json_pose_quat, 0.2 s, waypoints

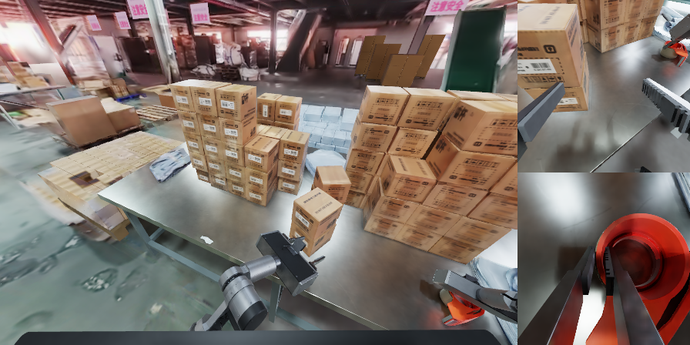R 404 -680 49, 42 -33 -85, -64 -77 -1, 10. L 459 -171 223, 50 -74 -46, -83 -56 1, 78. Base. Head 0 36. Camera 141 -1 754, 81 0 -58, 0 -100 0
{"right": {"position": [0.404, -0.680, 0.049], "rotation": [0.089, 0.903, -0.328, 0.262], "gripper": 0.010}, "left": {"position": [0.459, -0.171, 0.223], "rotation": [0.247, 0.756, -0.398, 0.458], "gripper": 0.078}, "base": [0.000, 0.000, 0.000], "head": [0.000, 0.628]}

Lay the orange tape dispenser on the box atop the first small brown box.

{"right": {"position": [0.403, -0.678, 0.065], "rotation": [0.090, 0.904, -0.326, 0.261], "gripper": 0.000}, "left": {"gripper": 0.076}}
